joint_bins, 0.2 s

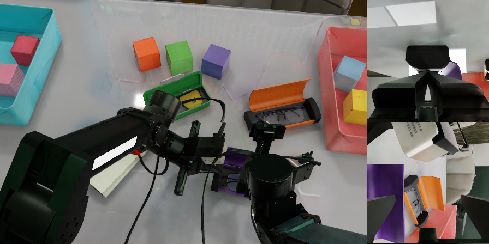R joints 25 111 43 41 19 102, 451 -114 131, 89 5 -45, 45 -5 89, 97. L joints -19 144 99 -31 49 73, 414 -40 47, -13 -78 -61, 99 -16 0, 0. Camera 137 2 762, 48 4 -87, 8 -100 0

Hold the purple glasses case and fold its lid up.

130 122 125 126 130 129 254 128 128 128 128 128 128 0
